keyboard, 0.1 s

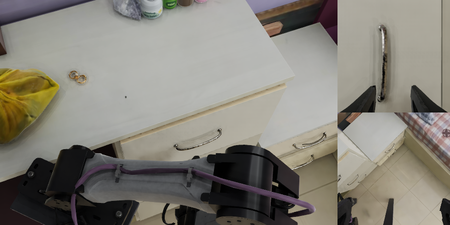R 415 401 255, 19 88 44, 91 1 -41, 90. L 72 847 312, 13 32 94, 15 93 -34, 36. Camera 716, 1 88 47, 100 -1 0

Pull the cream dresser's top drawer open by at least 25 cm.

L> x1
